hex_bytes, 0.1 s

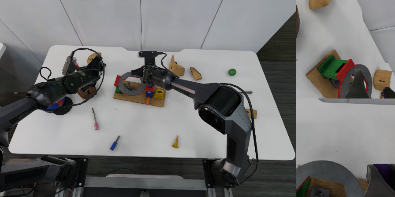R 15 610 460, -3 75 66, 100 0 5, 19. L -200 535 396, 21 65 73, 51 -71 48, 56. Camera 765, 2 90 44, 100 -2 0

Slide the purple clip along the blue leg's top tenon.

80581B8597B981184FFFF8008008008008008006FE
